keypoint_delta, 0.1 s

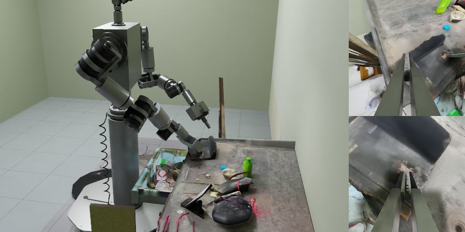R 143 888 1839, 53 76 38, 59 0 -81, 3. L 202 795 2000, 55 74 -38, -58 0 -82, 0. Camera 922, 0 34 94, 100 0 0

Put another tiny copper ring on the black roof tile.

R501501501502500497496500504 L500498497501501501501501501
